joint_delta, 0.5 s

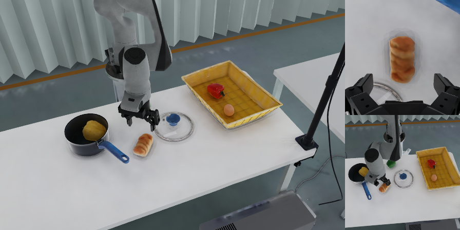R joints -4 24 -10 -114 6 137 -20, 592 -148 126, -1 0 -100, -68 -73 0, 85. Camera 1455 -422 1050, -65 31 -69, 43 90 0

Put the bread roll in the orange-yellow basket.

R489570515505516565490500
